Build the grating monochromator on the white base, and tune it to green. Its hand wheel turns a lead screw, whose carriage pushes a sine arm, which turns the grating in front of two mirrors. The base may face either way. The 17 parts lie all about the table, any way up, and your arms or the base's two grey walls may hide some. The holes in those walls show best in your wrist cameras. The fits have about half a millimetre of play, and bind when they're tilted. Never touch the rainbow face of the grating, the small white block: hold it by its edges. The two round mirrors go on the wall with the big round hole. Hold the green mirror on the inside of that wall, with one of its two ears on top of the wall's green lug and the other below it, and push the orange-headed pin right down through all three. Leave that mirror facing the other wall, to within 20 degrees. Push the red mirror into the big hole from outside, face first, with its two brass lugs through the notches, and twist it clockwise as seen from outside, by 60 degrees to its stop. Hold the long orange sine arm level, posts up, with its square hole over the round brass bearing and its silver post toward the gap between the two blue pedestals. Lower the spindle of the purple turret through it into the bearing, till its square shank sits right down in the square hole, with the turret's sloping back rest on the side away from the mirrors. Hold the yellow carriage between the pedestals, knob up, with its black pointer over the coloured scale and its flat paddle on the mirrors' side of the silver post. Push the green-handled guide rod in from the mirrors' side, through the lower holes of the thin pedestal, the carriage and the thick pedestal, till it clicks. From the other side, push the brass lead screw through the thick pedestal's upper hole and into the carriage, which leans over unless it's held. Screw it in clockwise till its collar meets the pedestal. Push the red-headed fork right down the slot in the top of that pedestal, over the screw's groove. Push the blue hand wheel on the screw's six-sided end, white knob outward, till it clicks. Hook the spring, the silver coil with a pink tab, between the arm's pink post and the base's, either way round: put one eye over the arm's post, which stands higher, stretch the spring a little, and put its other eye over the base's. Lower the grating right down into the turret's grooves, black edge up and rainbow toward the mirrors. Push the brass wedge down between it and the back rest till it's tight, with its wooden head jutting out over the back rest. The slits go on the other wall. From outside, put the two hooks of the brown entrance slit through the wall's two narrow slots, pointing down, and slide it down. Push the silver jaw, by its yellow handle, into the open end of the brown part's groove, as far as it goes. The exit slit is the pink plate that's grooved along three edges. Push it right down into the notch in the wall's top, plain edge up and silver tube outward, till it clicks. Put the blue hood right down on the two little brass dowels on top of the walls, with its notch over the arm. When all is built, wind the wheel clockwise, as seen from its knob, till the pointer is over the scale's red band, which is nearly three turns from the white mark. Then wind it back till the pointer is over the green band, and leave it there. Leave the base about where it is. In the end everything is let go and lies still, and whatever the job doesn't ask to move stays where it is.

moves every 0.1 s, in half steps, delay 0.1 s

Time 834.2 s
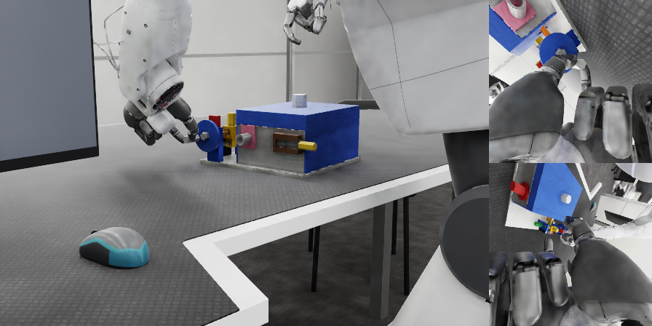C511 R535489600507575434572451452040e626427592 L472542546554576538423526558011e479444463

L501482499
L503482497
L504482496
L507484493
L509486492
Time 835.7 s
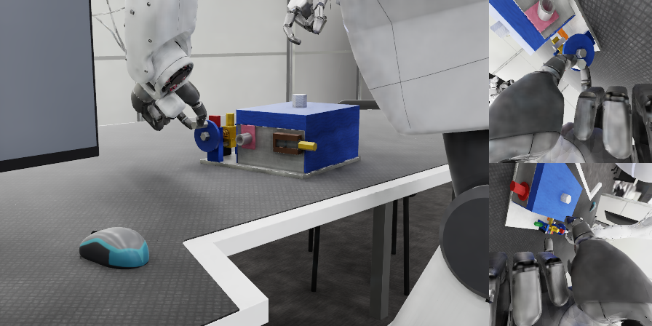C511 R535489600507575434572451452040e626427592 L477535542554575538423526558011e478437458

L511504489
L513506487
L513510490
L511512492
L510516493
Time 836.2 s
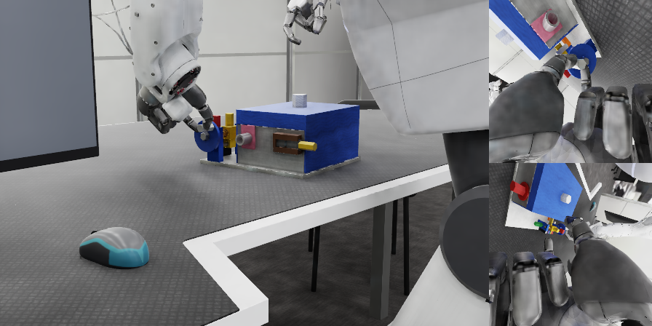C511 R535489600507575434572451452040e626427592 L480537539554576538423526558011e478437457

L507516493
L506518494
L503518497
L501520499
L500520500
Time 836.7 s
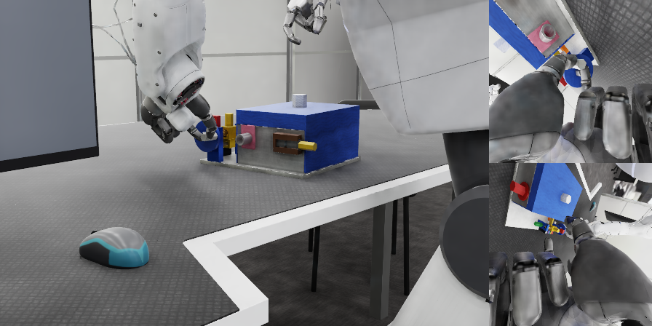C511 R535489600507575434572451452040e626427592 L482541538554576538423526558011e477440458

L497518503
L494518506
L493516507
L491514508
L490512510
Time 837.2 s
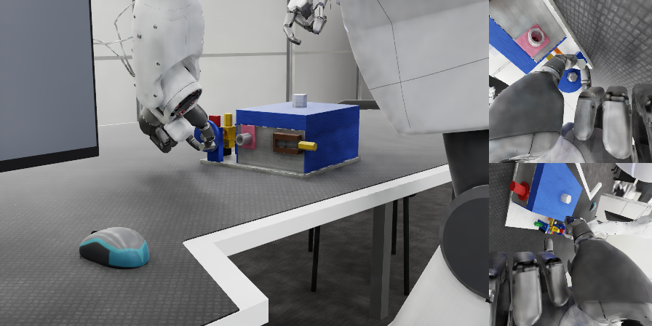C511 R535489600507575434572451452040e626427592 L480546539554576537423526558011e478444460

L490510510
L489506511
L486504511
L486500511
L487498513
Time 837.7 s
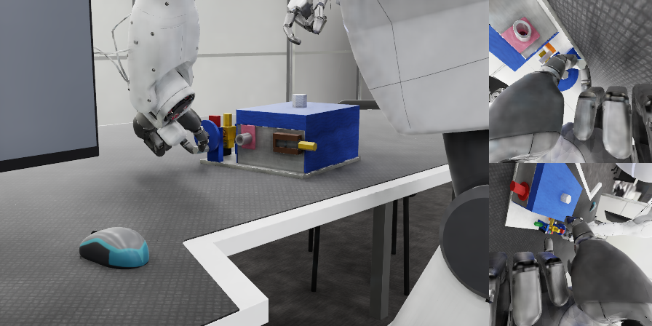C511 R535489600507575434572451452040e626427592 L477547542554576537423526558011e478446462

L487496513
L487494513
L489490511
L490488510
L490484507
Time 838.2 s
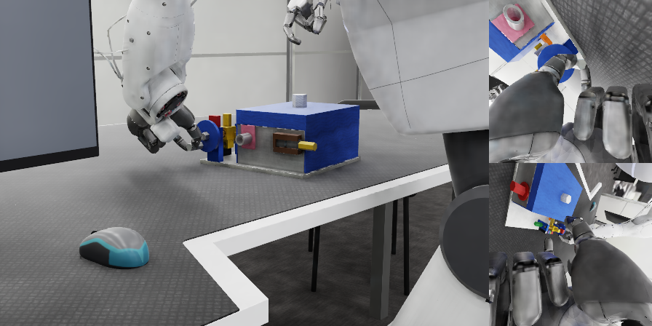C511 R535489600507575434572451452040e626427592 L474546544554576537423526558011e479447463

L491484506
L494482506
L496482504
L499480501
L501480499
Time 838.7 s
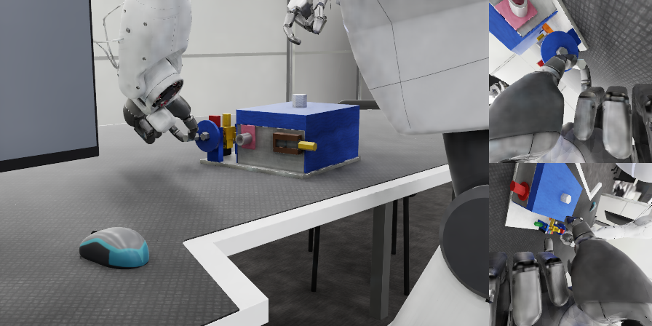C511 R535489600507575434572451452040e626427592 L472542546554576537423526558011e479444463

L503482497
L504482496
L506484494
L507486493
L511488492
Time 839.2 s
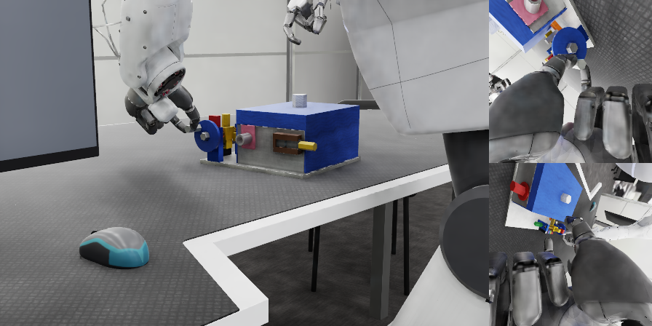C511 R535489600507575434572451452040e626427592 L474537545554575537423526558011e478440460

L511490492
L511492489
L513494487
L514498489
L513502490
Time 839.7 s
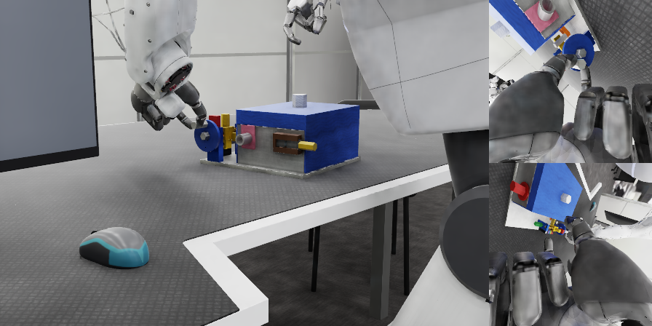C511 R535489600507575434572451452040e626427592 L477535542554575537423526558011e478437458

L513504490
L511506489
L510508490
L510510493
L509508494
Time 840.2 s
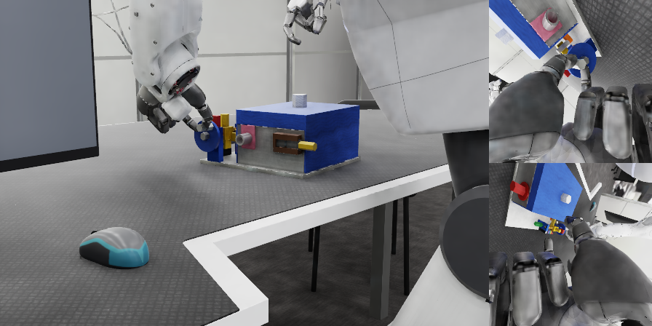C511 R535489600507575434572451452040e626427592 L480536540554576538423526558011e477437457

L506510494
L506512494
L504510496
L503506497
L501508499
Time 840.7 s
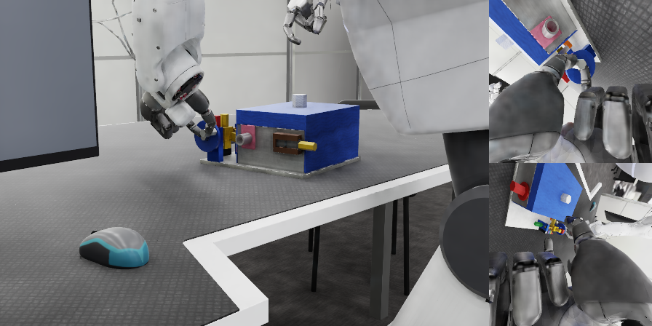C511 R535489600507575434572451452040e626427592 L481538538554575538423526558011e477438457

L501510499
L501508499
L501508499
L501506499
L500506500
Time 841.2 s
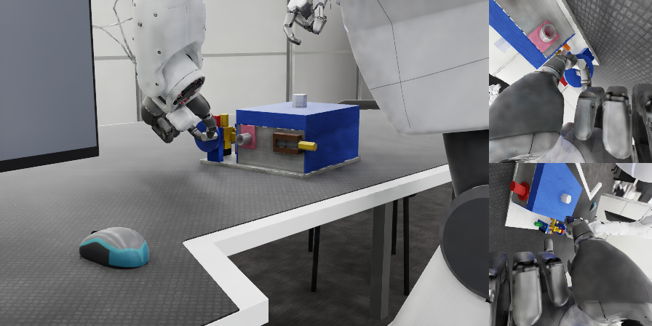C511 R535489600507575434572451452040e626427592 L482540538554576538423526558011e477439457

L500508500
L500510500
L499510501
L499506501
L499506501
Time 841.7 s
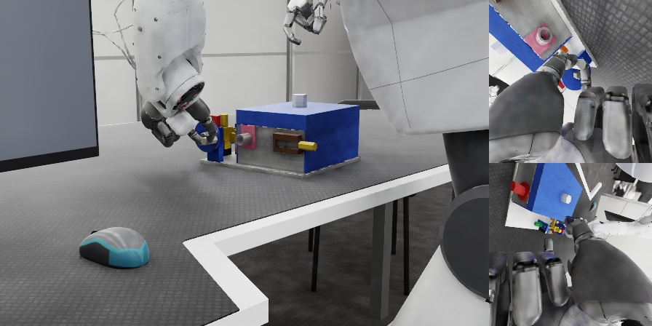C511 R535489600507575434572451452040e626427592 L482543538554576537423526558011e477441458

L499508501
L499506501
hold
hold
hold
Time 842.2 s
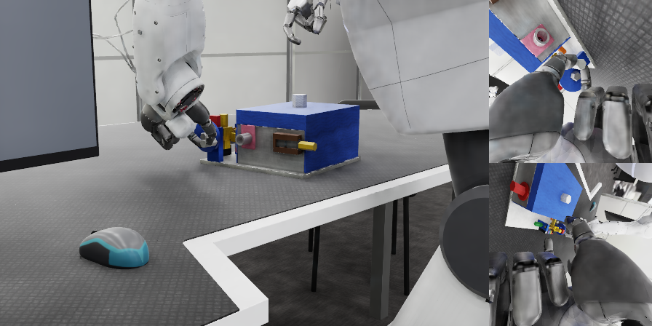C511 R535489600507575434572451452040e626427592 L481544538554576537423526558011e478442458

hold
L500496500
L501492499
L501488499
L501484499
L500482500
L499482501
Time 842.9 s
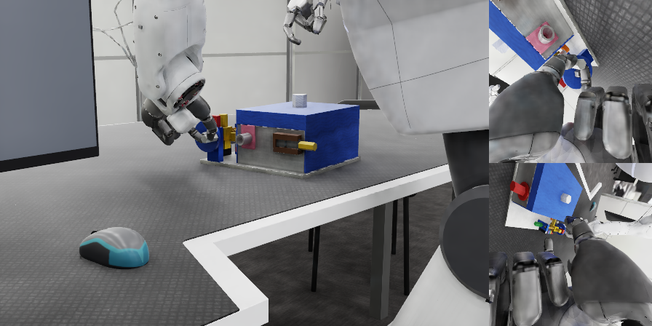C511 R535489600507575434572451452040e626427592 L482541538554575538423526558011e477440458

L494484503
L493484504
L491484506
L491486506
L489490508
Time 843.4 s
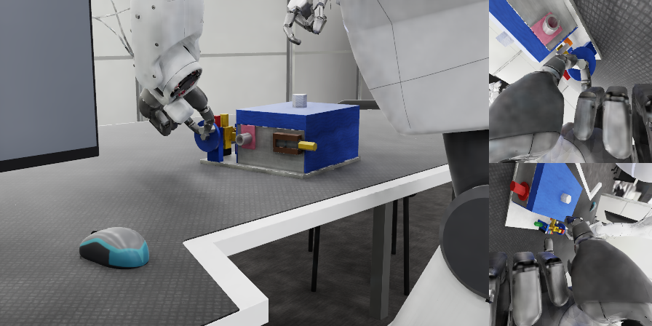C511 R535489600507575434572451452040e626427592 L480537539554576537423526558011e477437457

L487490510
L487492510
L487496510
L487498513
L487500513
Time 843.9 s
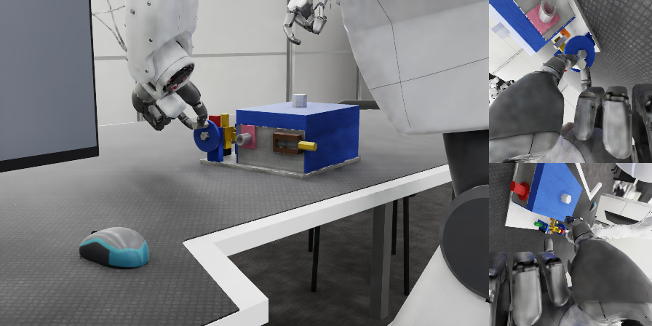C511 R535489600507575434572451452040e626427592 L477535542554576537423526558011e478437458

L489504511
L489506511
L489508508
L490510507
L491514508
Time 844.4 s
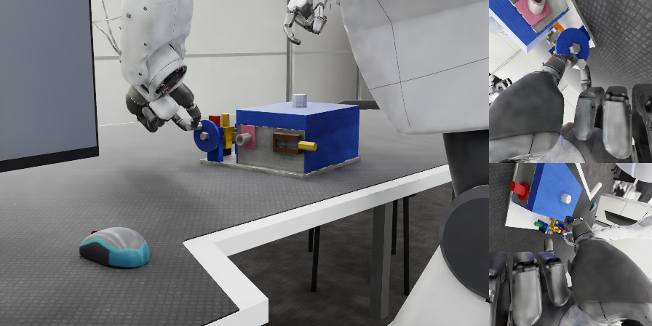C511 R535489600507575434572451452040e626427592 L474536544554576537423526558011e478439460

L493514507
L496516504
L496516504
L499518501
L500518500
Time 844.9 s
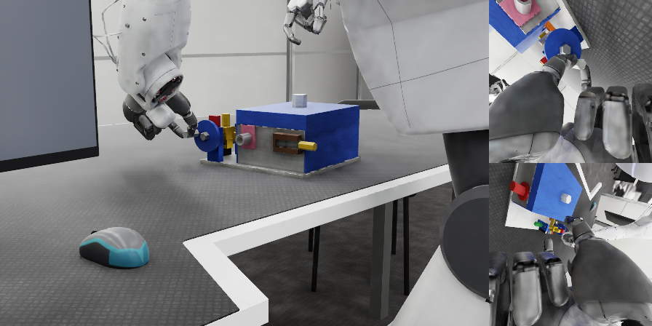C511 R535489600507575434572451452040e626427592 L472541546554576537423526558011e478443462

L503518500
L504516499
L507516496
L507516493
L509512492
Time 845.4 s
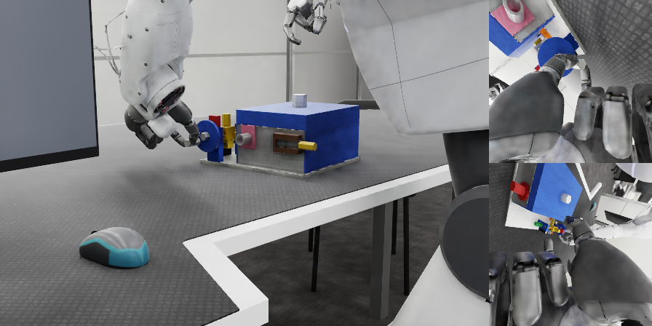C511 R535489600507575434572451452040e626427592 L473545545554576538423526558011e479446463

L510510493
L509508494
L507506493
L509504492
L510504493
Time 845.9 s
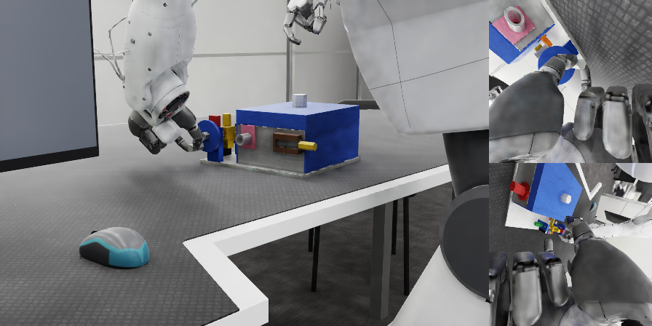C511 R535489600507575434572451452040e626427592 L475547544554576538423526558011e479447463

L504502496
L504500496
L506500494
L506500494
L506500494
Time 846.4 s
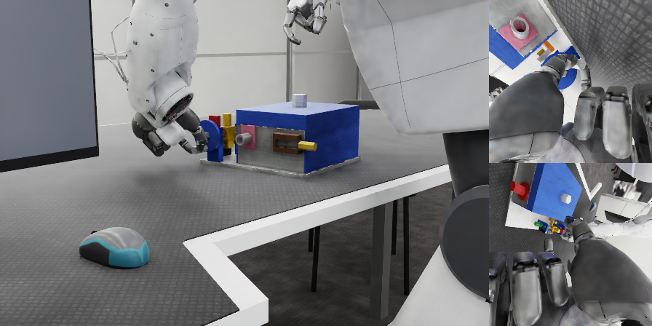C511 R535489600507575434572451452040e626427592 L477548542554575537423526558011e479447462

L504500496
L503500497
L504498496
L506498494
L506498494
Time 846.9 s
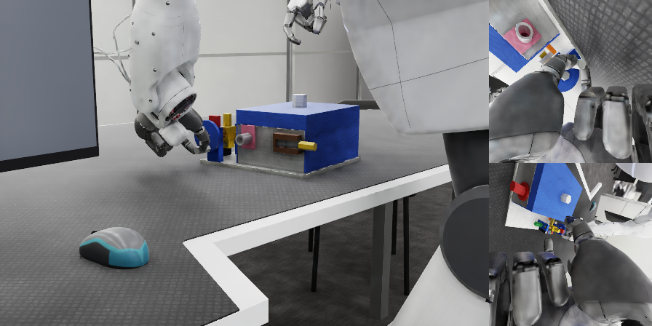C511 R535489600507575434572451452040e626427592 L478547541554575537423526558011e478446462

L504498496
L504496496
L504494496
L501496499
hold
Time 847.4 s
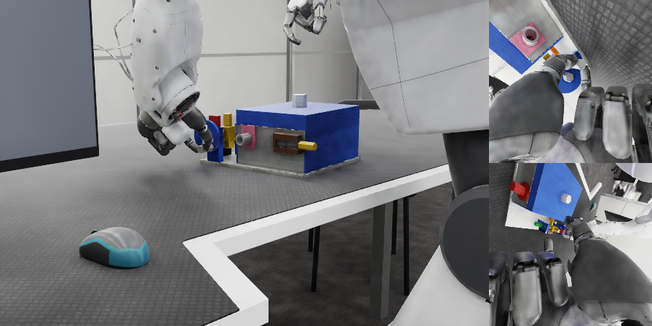C511 R535489600507575434572451452040e626427592 L480547540554575537423526558011e478445461

hold
hold
L500500500500500500521
L500500500500500500521
L500500500500500500514
hold
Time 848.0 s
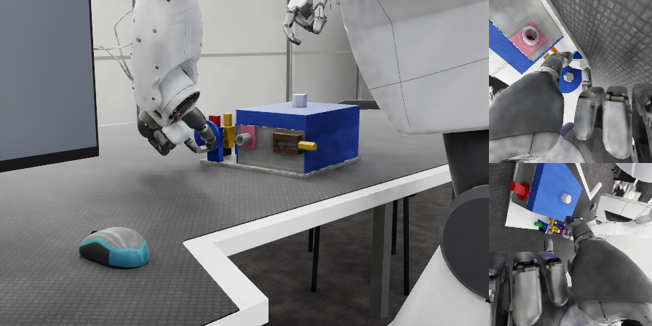C511 R535489600507575434572451452040e626427592 L480547540554575537423526558025e478445461

hold
hold
hold
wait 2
L496490496
L490480490
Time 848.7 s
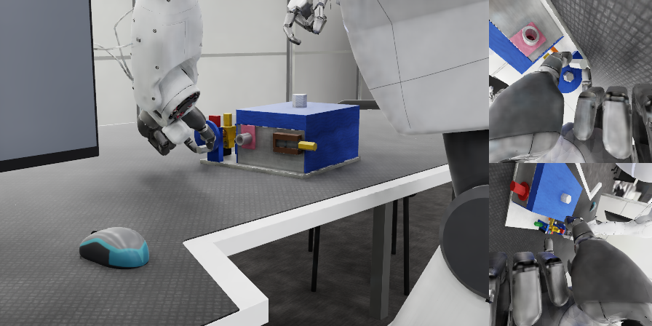C511 R535489600507575434572451452040e626427592 L479546540554575537423526558026e478444460

L486476489
L487478490
L490478490
L493486493
L493484493
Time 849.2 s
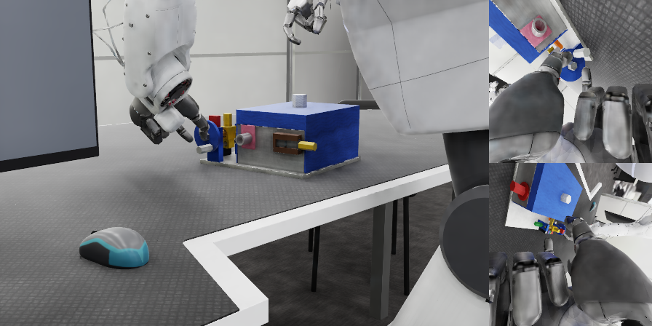C511 R535489600507575434572451452040e626427592 L476540538554575538423526558026e477440457

L492480489
L489476489
L487476490
L487476490
L493486493
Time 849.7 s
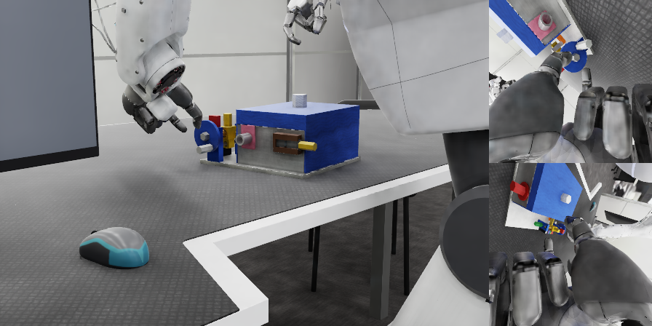C511 R535489600507575434572451452040e626427592 L474535535554576538423526558026e477436453

L500496497
hold
hold
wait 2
L496494496e500494497
L487478484496506501500e501478493
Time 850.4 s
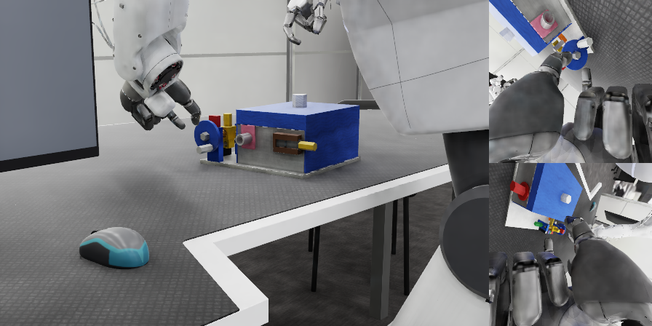C511 R535489600507575434572451452040e626427592 L473533534554576537423526558026e477434452

L477456469490512501500e506456489
L468436453486514500500e510438482
L459420439483514500500e517428475
L458408426480512500500e523422466
L461400418480508497500e530422459
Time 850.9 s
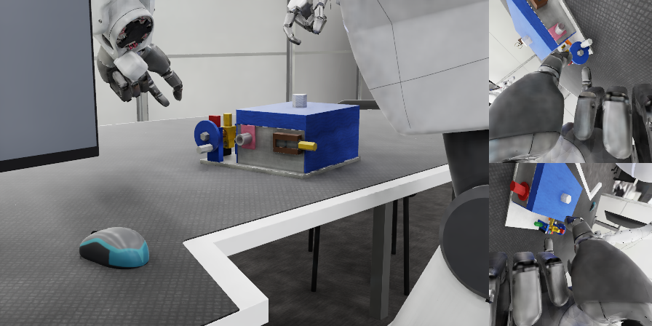C511 R535489600507575434572451452040e626427592 L465518522557579521430534563026e480420447

L466400415482504496500e533430456
L475406418484502493500e534440458
L482418428487500493500e531452461
L489438443490498493500e526466466
L496462467496498496500e516480479
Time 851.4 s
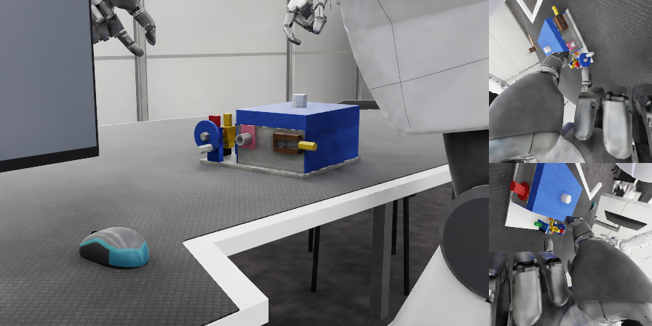C511 R535489600507575434572451452040e626427592 L458494501562578507434547558026e488404437

L500486489e507492493
hold
hold
hold
hold
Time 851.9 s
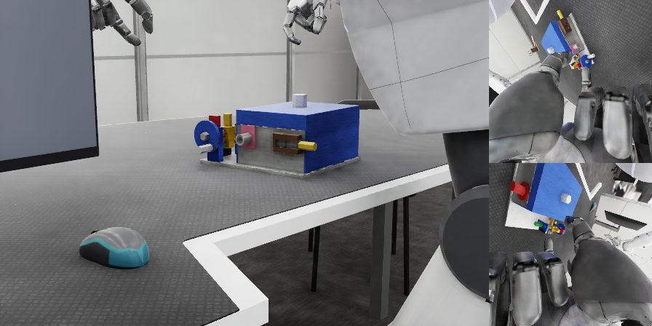C511 R535489600507575434572451452040e626427592 L458491498563577507434549557026e490402435

hold
hold
hold
hold
hold
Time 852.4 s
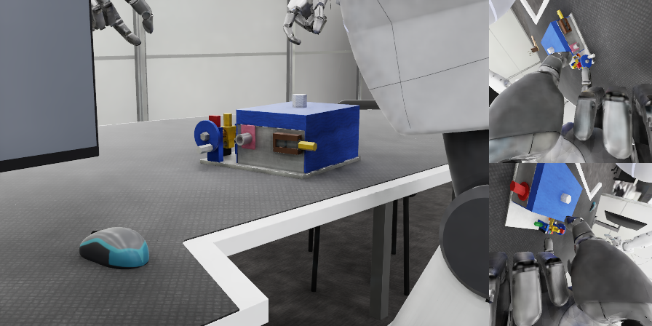C511 R535489600507575434572451452040e626427592 L458491498563577507434549557026e490402435

hold
hold
hold
hold
hold
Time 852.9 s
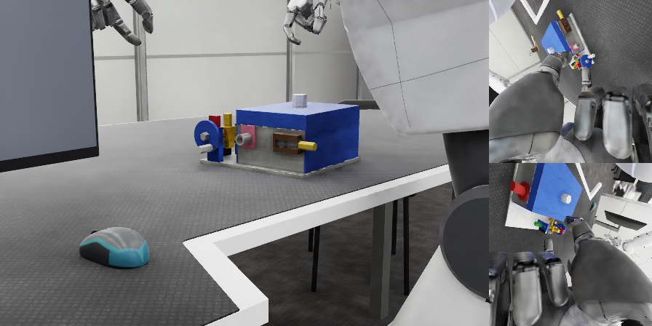C511 R535489600507575434572451452040e626427592 L458491498563577507434548557026e490402435

done
